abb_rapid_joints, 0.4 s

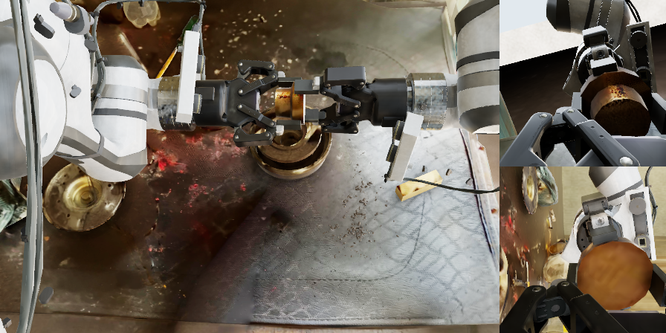R joints -31 32 39 -128 85 109 -64, 498 15 202, 2 100 0, 0 0 100, 70. L joints -6 26 4 -127 -92 89 -14, 496 15 202, -2 -100 0, -97 1 -26, 68. Camera 2 -1 852, 50 11 -86, 6 -99 -10
T_ROB_R: MoveAbsJ [-31.1,31.5,39.3,-127.9,85.4,109.4,-64.3], vmax, fine, tool0;
T_ROB_R: g_MoveTo 70.0;
T_ROB_L: MoveAbsJ [-5.5,25.6,3.7,-127.2,-92.1,89.1,-13.6], vmax, fine, tool0;
T_ROB_L: g_MoveTo 68.5;

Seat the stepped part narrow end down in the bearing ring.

T_ROB_R: MoveAbsJ [-31.5,30.2,40.0,-128.3,85.4,109.7,-63.8], vmax, fine, tool0;
T_ROB_R: g_MoveTo 30.5;
T_ROB_L: MoveAbsJ [-5.9,26.1,3.4,-127.2,-92.7,89.5,-13.1], vmax, fine, tool0;
T_ROB_L: g_MoveTo 81.7;
